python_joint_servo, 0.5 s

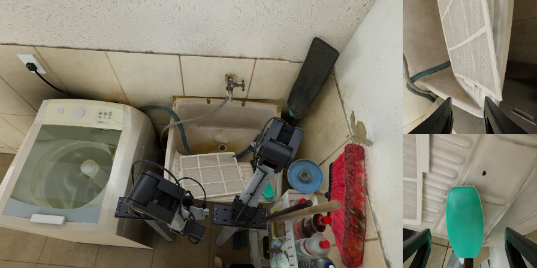R joints -24 112 53 -42 6 -46, 219 -310 120, -23 -2 -97, 37 -93 -7, 79. L joints -108 106 21 -17 -48 -15, 77 22 127, 75 -11 -65, -64 9 -76, 34. Camera -184 -47 1126, 50 3 -87, 8 -100 1
right.servo_j([-0.418, 1.962, 0.926, -0.733, 0.113, -0.803])
right.gripper.move(0.079)
left.servo_j([-1.888, 1.850, 0.363, -0.290, -0.846, -0.270])
left.gripper.move(0.034)

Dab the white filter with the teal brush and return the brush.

right.servo_j([-0.423, 1.978, 0.925, -0.774, 0.113, -0.815])
right.gripper.move(0.078)
left.servo_j([-1.894, 1.863, 0.373, -0.321, -0.880, -0.294])
